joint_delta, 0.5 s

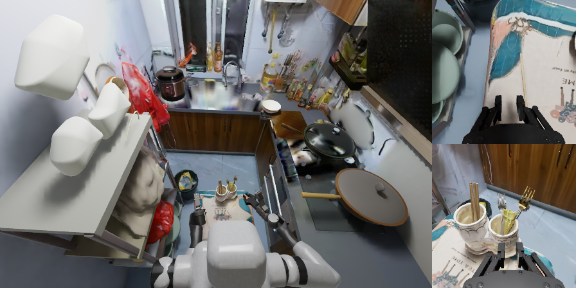R joints -5 53 -29 -100 43 -1 2, 458 -193 229, 81 48 -34, 51 -86 -1, 17. L joints 9 -11 9 -97 -19 56 33, 400 140 89, 47 6 -88, 19 -98 3, 22. Camera -45 64 1351, 66 -4 -75, -2 -100 3

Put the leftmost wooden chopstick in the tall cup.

R367706606423638534509501 L260501512818312432653499
